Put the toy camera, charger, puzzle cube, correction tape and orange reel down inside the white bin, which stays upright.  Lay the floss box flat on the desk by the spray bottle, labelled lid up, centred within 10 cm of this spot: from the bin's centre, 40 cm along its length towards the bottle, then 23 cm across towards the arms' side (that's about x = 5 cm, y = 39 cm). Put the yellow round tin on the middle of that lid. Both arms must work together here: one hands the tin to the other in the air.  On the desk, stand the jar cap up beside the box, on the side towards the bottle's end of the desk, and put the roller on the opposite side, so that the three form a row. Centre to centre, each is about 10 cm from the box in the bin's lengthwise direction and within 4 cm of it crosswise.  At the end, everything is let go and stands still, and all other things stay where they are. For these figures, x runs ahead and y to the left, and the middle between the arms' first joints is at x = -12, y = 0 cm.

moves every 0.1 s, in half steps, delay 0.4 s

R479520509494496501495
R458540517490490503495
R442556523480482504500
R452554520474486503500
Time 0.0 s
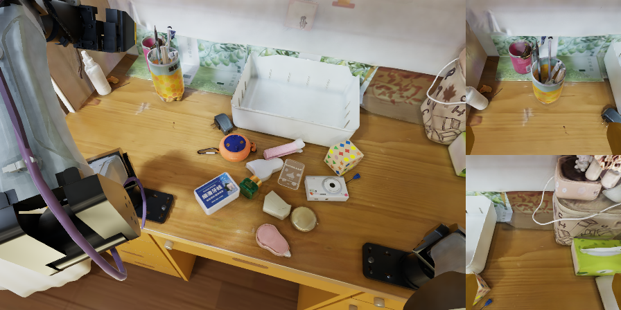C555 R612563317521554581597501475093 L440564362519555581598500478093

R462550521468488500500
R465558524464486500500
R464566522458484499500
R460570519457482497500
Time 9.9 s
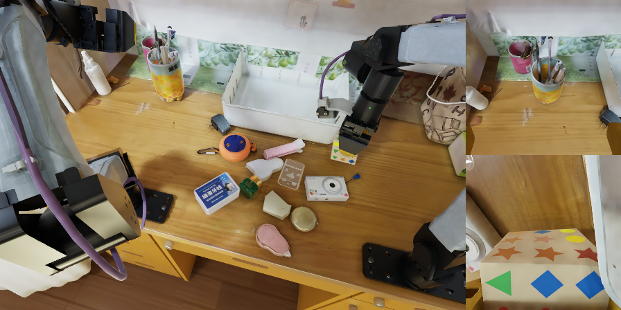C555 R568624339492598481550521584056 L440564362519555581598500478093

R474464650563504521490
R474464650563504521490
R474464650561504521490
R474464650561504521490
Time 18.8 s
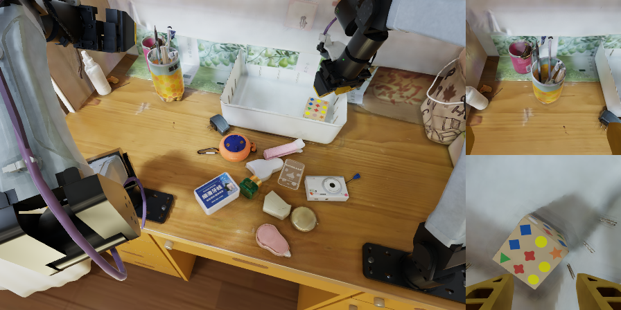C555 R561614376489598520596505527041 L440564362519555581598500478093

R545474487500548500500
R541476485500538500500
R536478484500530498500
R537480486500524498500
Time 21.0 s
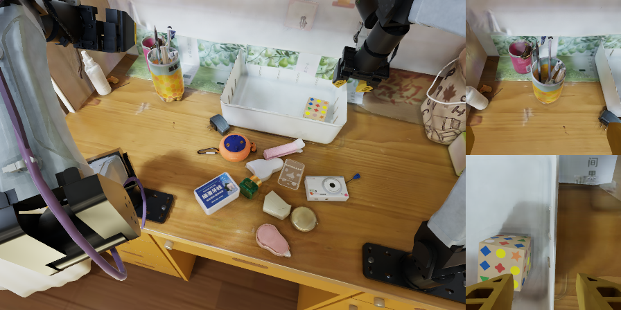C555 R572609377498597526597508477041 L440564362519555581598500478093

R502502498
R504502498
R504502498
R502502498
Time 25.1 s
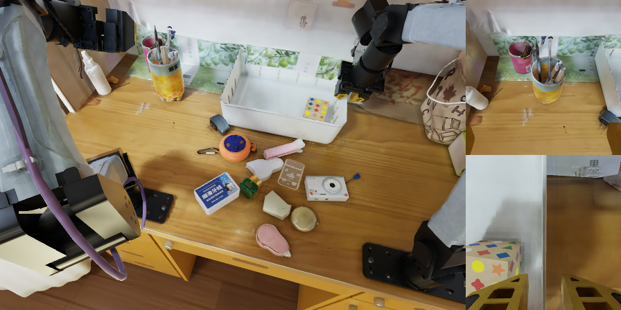C555 R573618376499597526597507476019 L440564362519555581598500478093

R498532504494498499495
R498532504494498499495
R498528504496498498495
R500522504
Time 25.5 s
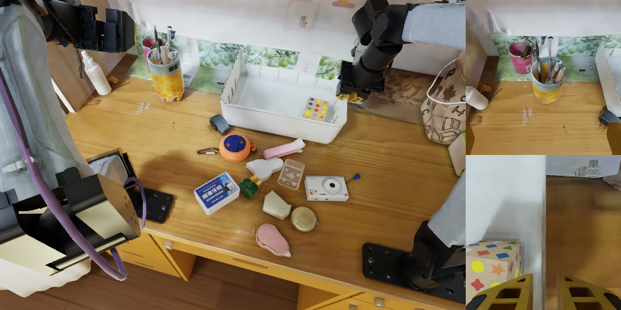C555 R573618376499597526597507476011 L440564362519555581598500478093

R500522502
R500522504
R500522504496498498508
R500522502
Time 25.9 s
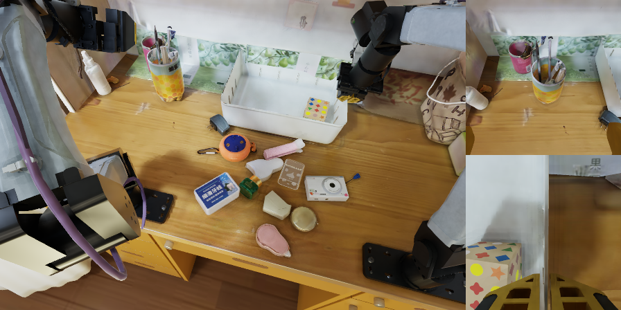C555 R573619376499597525597507476003 L440564362519555581598500478093

R500522504
R500522504
R500522504
R500522504
R500522504
R500522504
R500522502
R504510502
R508498499
R515500494496500498500
R525500489496502498500
R525500491
R529500487
R532500484
R536500482498506498500
R536500480498508498500
R538500477498508496500
R536500478498508496500
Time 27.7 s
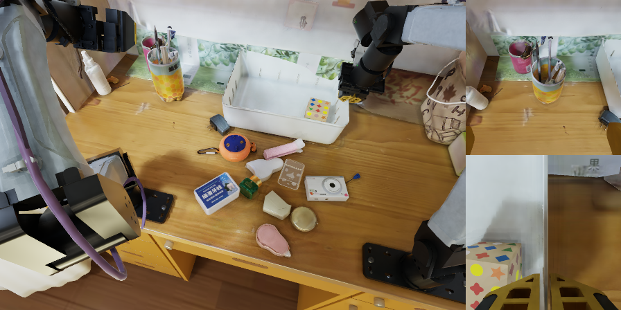C555 R574619376498597525597507477003 L440564362519555581598500478093

R532500478496506496500
R528500479496506496500
R526498479496504496500
R526500479496504496500
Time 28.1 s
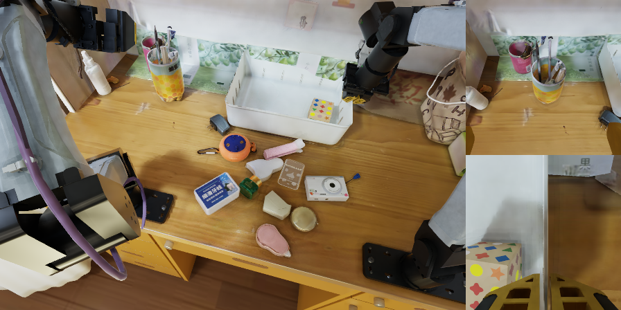C555 R576620375498597525597508476003 L440564362519555581598500478093

R524500479496504496500
R522498481496504496500
R520500482496504496500
R520498482496504496500
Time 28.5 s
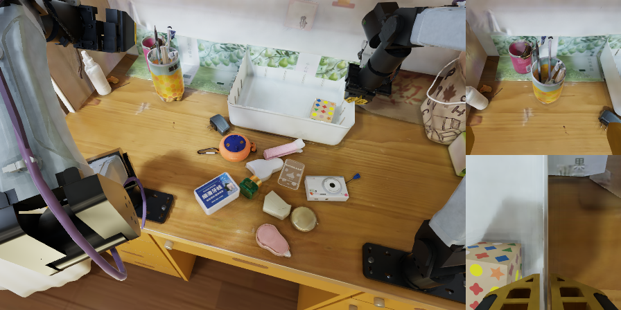C555 R578620375498597525596508475003 L440564362519555581598500478093

R520498482496504496500
R520498482496504496500
R520498482496504496500
R520498482498504496500
R518498484498504496500
R514498486498504496500
R512498486498504496500
R512498486
R516498484498504496500
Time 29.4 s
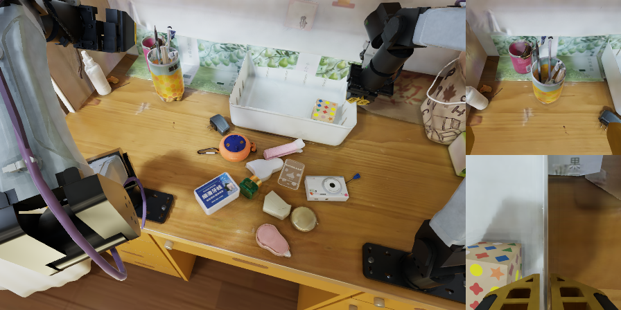C555 R579620374498597525596508475003 L440564362519555581598500478093

R518498480498504496500
R519496478498506496500
R519496476496506496500
R516496478496504496500
R514496480
R512496480
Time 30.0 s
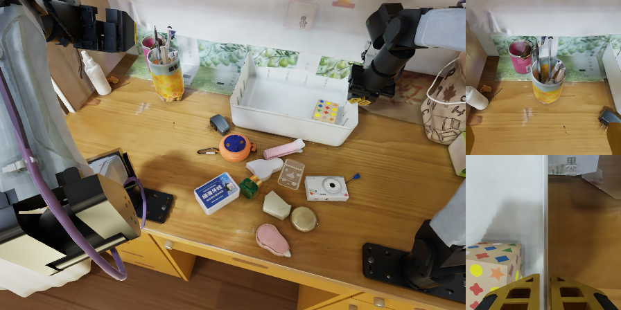C555 R580620374499597525596508474003 L440564362519555581598500478093

R512496480
R512496482
R512496482
R512496482
R512496482
R512496482
R510496483
R506496485
R501496490
R499496492
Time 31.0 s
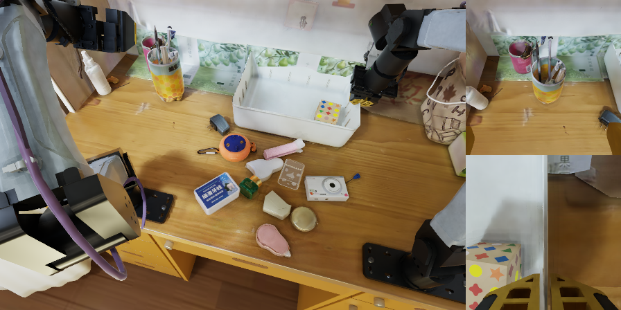C555 R581620373499597525596507474003 L440564362519555581598500478093

R499496492
R499496492498502500538
R499496492498502500538
R494494499502500502521
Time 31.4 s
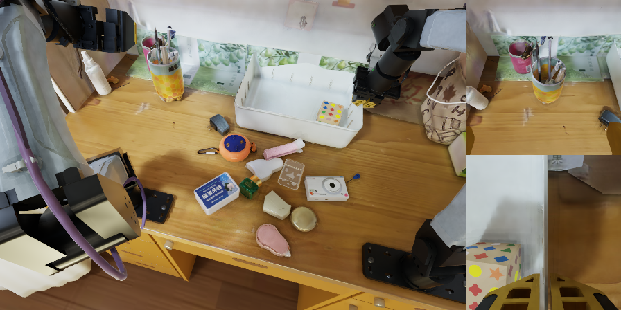C555 R582620372500597525596507473003 L440564362519555581598500478093

R487488508506498503500
R483486512508498503500
R484484514508498503500
R479454509508492503500
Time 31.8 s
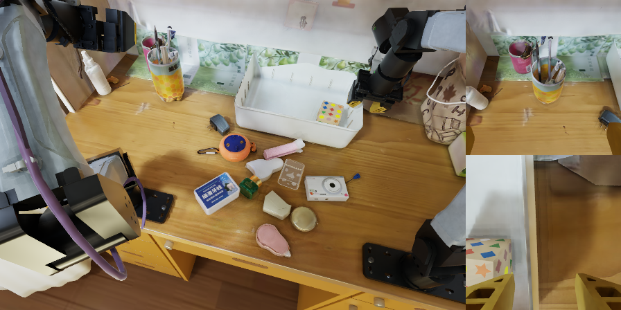C555 R584621370502598521596504471040 L440564362519555581598500478093

R476424499511486505500
R468416488513470505500
R460414483517456504500
R453434477517444504500
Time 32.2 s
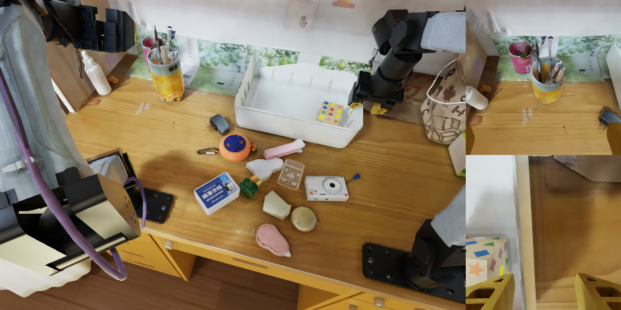C555 R584621369503598520596503471040 L440564362519555581598500478093

R450456472513438505500
R443478464507432507500
R437482465507430509500
R435480465509428511500
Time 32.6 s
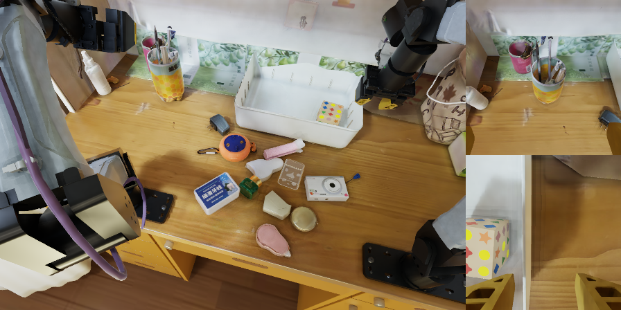C555 R585612365503597522598502478040 L440564362519555581598500478093

R434478468511428511500
R434478468514428512500
R434480468514428512500
R433482466512428515540
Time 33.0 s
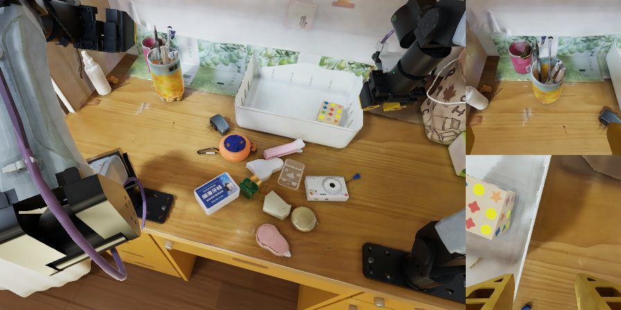C555 R583610358499597523600500503040 L440564362519555581598500478093

R434482468512428515540
R433484466512428515526
R433486464512426517507
R433484462512426517500
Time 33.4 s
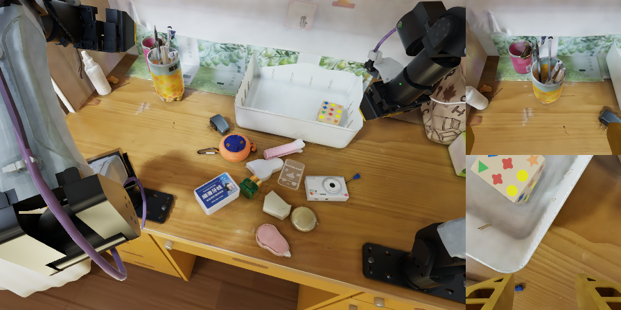C555 R580608350493597523595500530049 L440564362519555581598500478093

R433484462512426517500
R433484460510428519500
R435486457510428519500
R435488457510428519500
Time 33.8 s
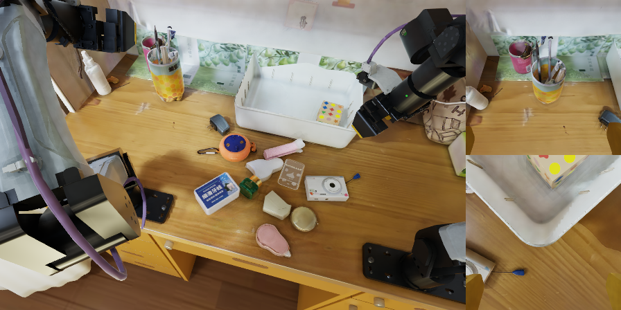C555 R577608343486597521584500555085 L440564362519555581598500478093

R434488455509428521500
R434488455509428521500
R434488455509428521500
R434490451509428521500
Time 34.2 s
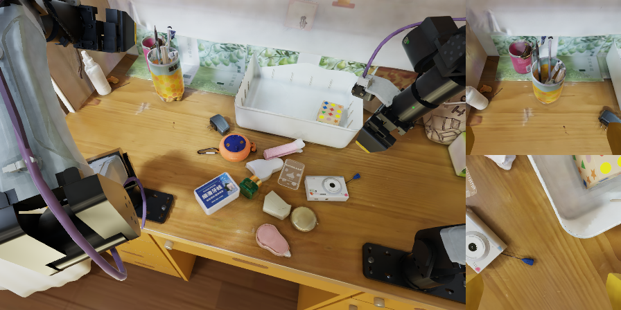C555 R573608336479596518565501576085 L440564362519555581598500478093

R436490451507428523500
R436498449505434524500
R436502451505442522500
R438504455505450522500
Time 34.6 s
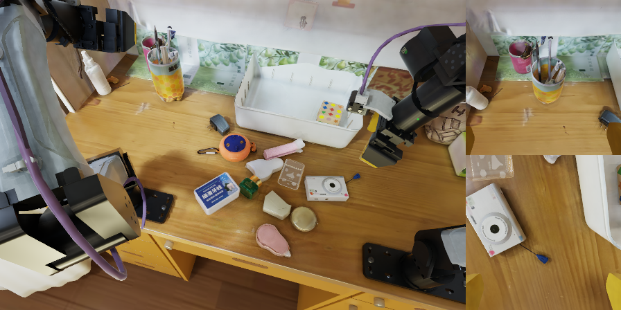C555 R569609330473596511542501591085 L440564362519555581598500478093

R444496468505462522500
R450498482505472522500
R453500492504480520500
R453504495504482520500
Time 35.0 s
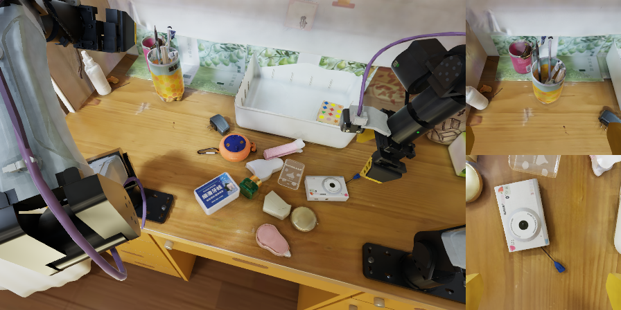C555 R565612322469595503517502599085 L440564362519555581598500478093

R452502504509484521500
R453500508509486521500
R453500510509486521500
R453496510509488521500
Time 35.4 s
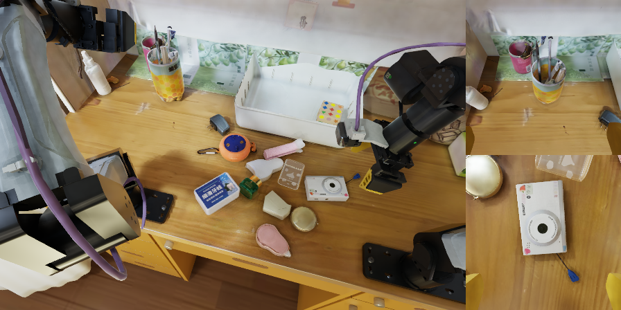C555 R564614318468595499509504600085 L440564362519555581598500478093

R455492509509488521500
R455488509509488521500
R457486509507488521500
R457484509507488521500
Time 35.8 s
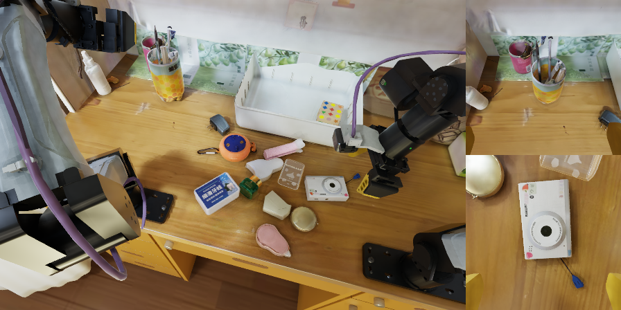C555 R563617317468595498507504600085 L440564362519555581598500478093

R457484507507488521500
R457484507506488519500
R457484507506490519500
R459484507506490519500
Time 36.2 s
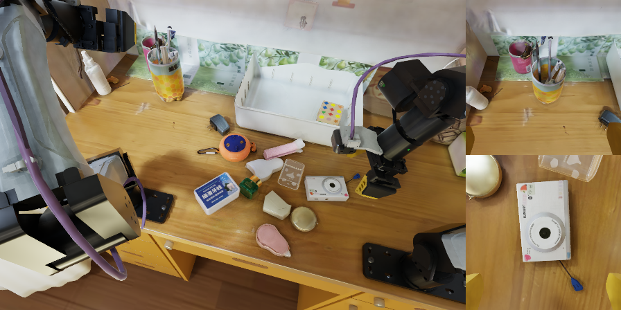C555 R563618317468595499507503600085 L440564362519555581598500478093

R459484509506490519500
R459486507506490519500
R459484509506490519500
R459486507506490519500
R459484507506490519500
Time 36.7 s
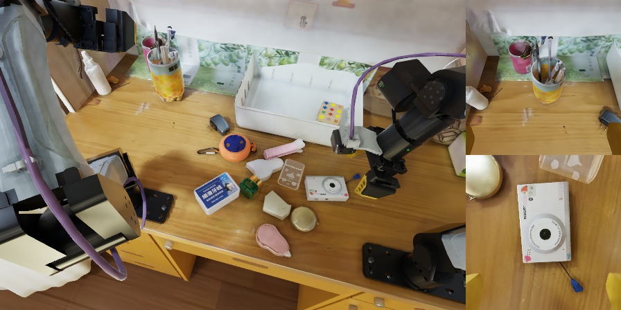C555 R563618317468595499506503600085 L440564362519555581598500478093

R459484507506490519500
R461484507506490519500
R461484507506490519500
R461484507506490519500
R461484507506490519500
R459484507506490519500
R463486506504492518500
R472488505502494516500
R478488505502496514500
R480490502501496512500
R480490504501496510500
R482490504501496510500
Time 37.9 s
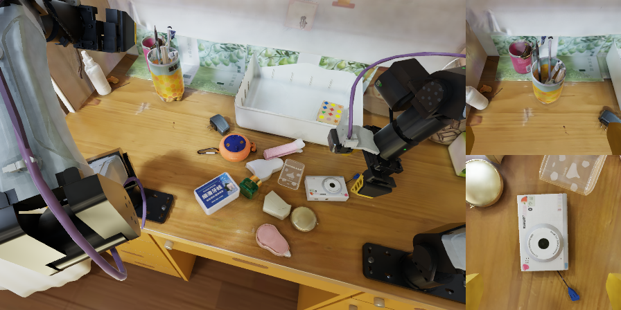C555 R560617318465594500504502600085 L440564362519555581598500478093

R476520503501496510500
R468548504501496510500
R468550502501496510500
R467554508501498510500
R466554516503500510500
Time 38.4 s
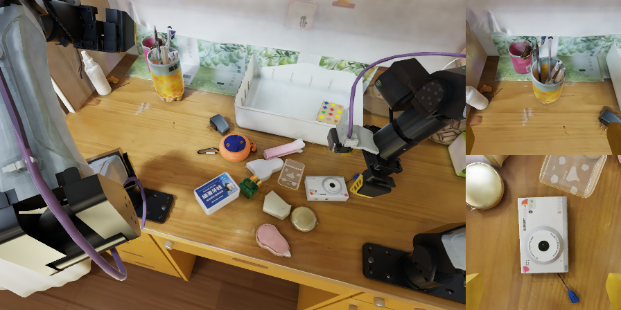C555 R560618318464593500504501600085 L440564362519555581598500478093

R465558514501500510500
R467550514501500510500
R472530515503502510500
R472524515503500510500
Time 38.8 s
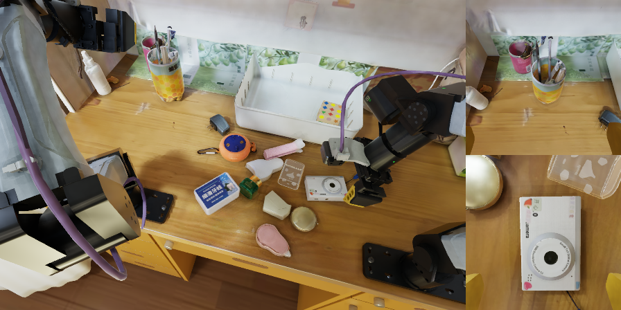C555 R558626316464593499502501600085 L440564362519555581598500478093

R473522511501500508500
R477526507499500508500
R480524504499500506500
R480520504499500506500
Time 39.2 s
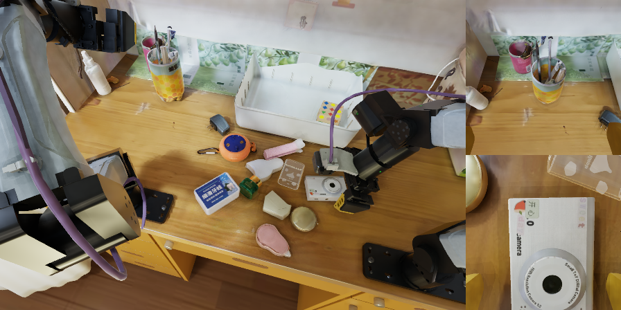C555 R556634317463593499501501600085 L440564362519555581598500478093

R480514504499500506500
R482510502499500506500
R486512502
R488504499
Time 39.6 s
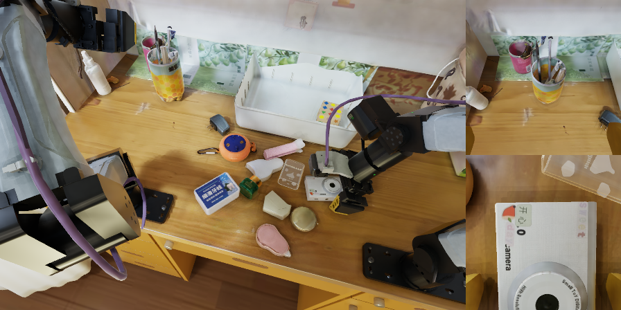C555 R555637317462593500502500600085 L440564362519555581598500478093

R490498499
R492498499496500504460
R490498499496500504460
R490498501496500504460
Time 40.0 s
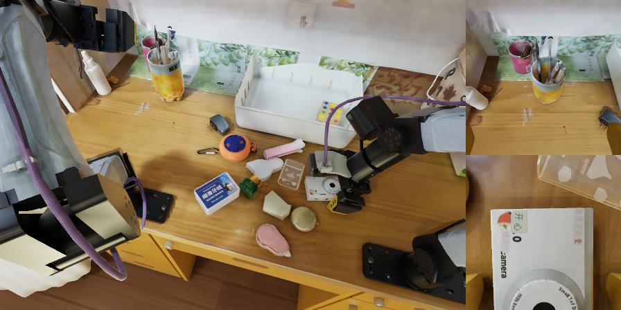C555 R554637318461592501502500600085 L440564362519555581598500478093

R490498501498500504460
R490498501498500504460
R490498501498500504460
R490498501
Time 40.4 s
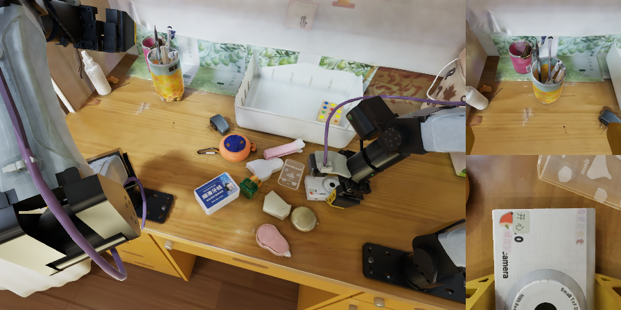C555 R554637318461592501502500600057 L440564362519555581598500478093

R490498501
R490498501
R490498501
R492498501
R492498501
R492498501
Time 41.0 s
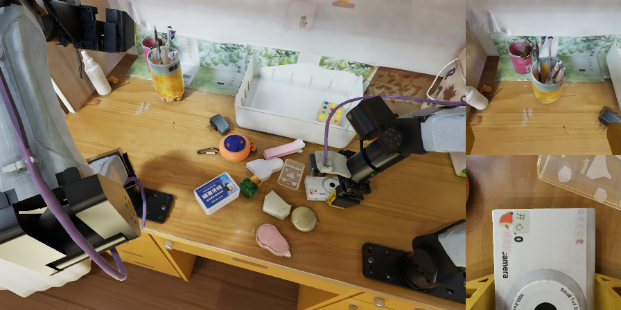C555 R554637318461592501502500600057 L440564362519555581598500478093

R492498501
R492498501
R492498501
R492498501
R492498501
R492498501
R494498501
R496498500
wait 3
